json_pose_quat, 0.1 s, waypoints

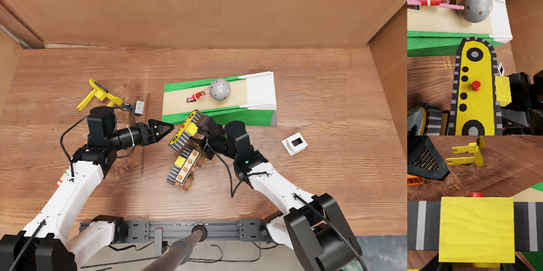R 301 -1 137, 45 80 -40, 85 -52 -8, 32. L 306 85 186, 39 -84 -39, -22 -49 84, 83. Camera 53 -33 850, 33 0 -95, -1 -100 0
{"right": {"position": [0.301, -0.001, 0.137], "rotation": [0.295, -0.740, -0.389, -0.462], "gripper": 0.032}, "left": {"position": [0.306, 0.085, 0.186], "rotation": [0.504, 0.833, 0.007, 0.230], "gripper": 0.083}}

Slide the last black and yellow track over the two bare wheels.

{"right": {"position": [0.310, -0.002, 0.144], "rotation": [0.296, -0.767, -0.351, -0.448], "gripper": 0.000}, "left": {"position": [0.302, 0.101, 0.194], "rotation": [0.500, 0.831, 0.018, 0.245]}}
